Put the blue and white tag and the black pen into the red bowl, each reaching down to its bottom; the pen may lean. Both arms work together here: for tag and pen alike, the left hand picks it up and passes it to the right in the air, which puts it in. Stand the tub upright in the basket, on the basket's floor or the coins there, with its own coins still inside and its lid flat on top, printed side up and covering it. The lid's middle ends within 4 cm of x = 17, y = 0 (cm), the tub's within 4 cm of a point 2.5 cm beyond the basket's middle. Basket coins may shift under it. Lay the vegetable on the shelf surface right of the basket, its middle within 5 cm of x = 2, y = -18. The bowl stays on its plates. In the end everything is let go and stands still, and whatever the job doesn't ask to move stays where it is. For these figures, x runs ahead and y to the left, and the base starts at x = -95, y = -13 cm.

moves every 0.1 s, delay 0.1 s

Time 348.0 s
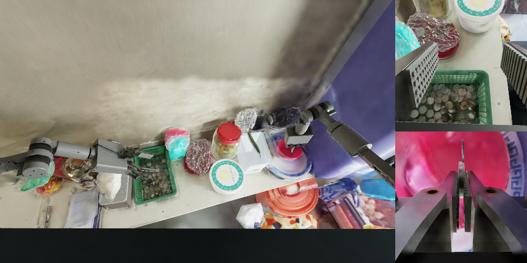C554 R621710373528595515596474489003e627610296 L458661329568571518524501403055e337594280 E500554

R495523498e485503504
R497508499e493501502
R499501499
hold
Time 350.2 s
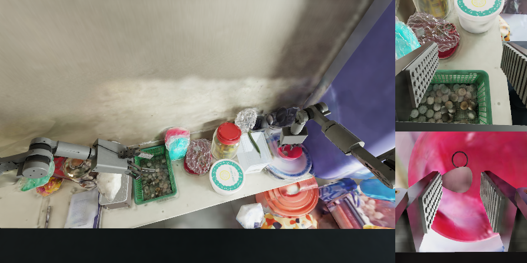C554 R616706376523596515597479487034e626608299 L458661329568571518524501403055e337594280 E500554

R490436509502501505500e525485505
R490433502501499505500e525483505
R491436495501497504500e525483504
R493443488500496502500e523484503
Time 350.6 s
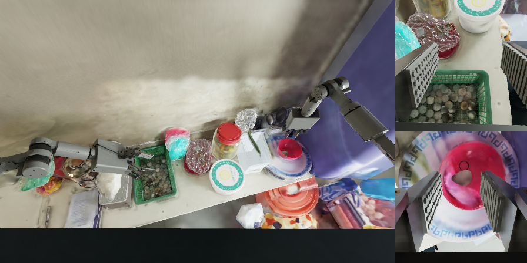C554 R612681377516597516598486487034e635603301 L458661329568571518524501403055e337594280 E500554

R495452486500496501500e519485503
R498464488500496500500e515488502
R500479492e508493501
R501492497e503498500
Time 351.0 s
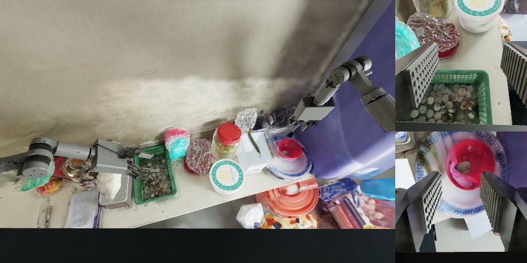C554 R609663371514598516599487492034e642597302 L458661329568571518524501403055e337594280 E500554

hold
hold
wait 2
R480505500499498504500e493503502
R425516496498493514500e475511507
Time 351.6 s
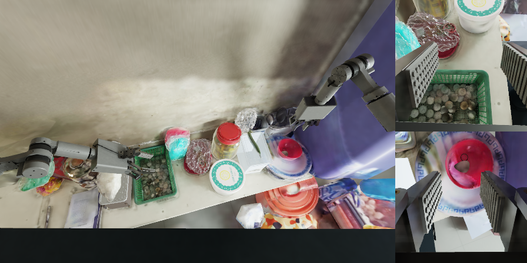C554 R608663371512598516599489493034e638598303 L458661329568571518524501403055e337594280 E500554

R359521486495488526500e453518511
R309511470492485535500e432519516
R382501478495491521500e457510510
R376487465494490521500e451507509
